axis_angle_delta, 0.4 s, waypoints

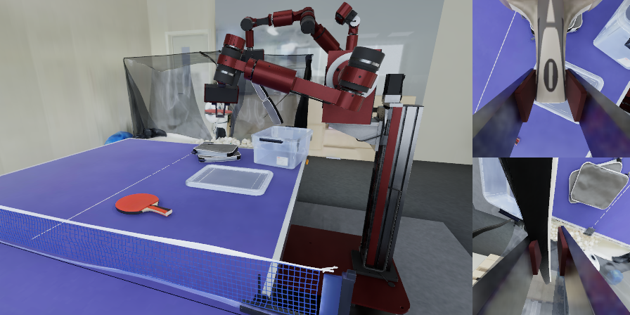R 524 -333 512, 3 -28 -96, 94 32 -7, 15. L 571 57 323, 20 -30 -93, -90 -43 -5, 30. Camera 89 1238 482, 31 -91 -29, -95 -32 0

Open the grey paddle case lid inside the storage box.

right position: -2.3 -0.4 1.3; rotation: -0.59 -0.19 -0.78 16.6; gripper: 0.0
left position: 0.0 0.0 0.0; gripper: 0.0
